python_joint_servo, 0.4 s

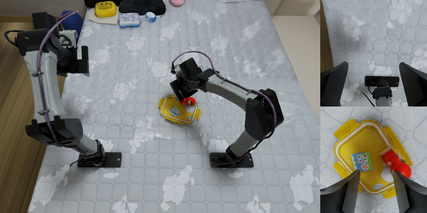R joints 35 96 70 -35 -4 1, 303 -81 103, 36 33 -87, 59 -81 -7, 56. L joints 12 88 112 -88 4 10, 279 362 313, 46 2 -89, 2 -100 -1, 87. Camera -169 36 889, 46 -1 -89, 0 -100 1
right.servo_j([0.612, 1.672, 1.221, -0.612, -0.067, 0.023])
right.gripper.move(0.056)
left.servo_j([0.209, 1.527, 1.963, -1.538, 0.077, 0.171])
left.gripper.move(0.087)

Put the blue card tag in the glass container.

right.servo_j([0.713, 1.617, 1.162, -0.548, -0.030, -0.013])
right.gripper.move(0.064)
